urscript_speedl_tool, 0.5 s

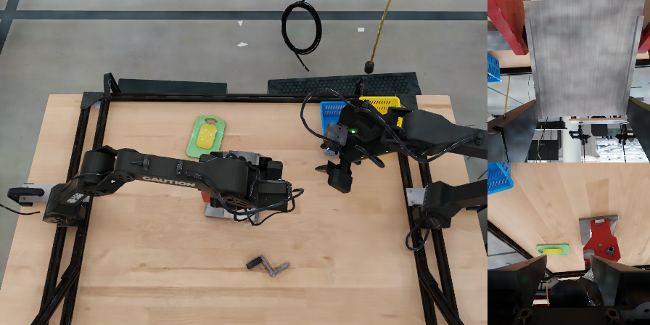R 176 836 386, -55 82 16, -27 0 -96, 55. L -8 850 397, 8 65 76, -99 0 11, 66. Camera 1028, -1 91 41, 100 1 0

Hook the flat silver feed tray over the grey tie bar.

speedl(in_tool([0.000, 0.000, 0.000, 0.00, 0.00, 0.00]), a=5) # right
rq_move(78) # right
speedl(in_tool([-0.005, 0.000, -0.002, 0.00, 0.00, 0.00]), a=5) # left
rq_move(175) # left
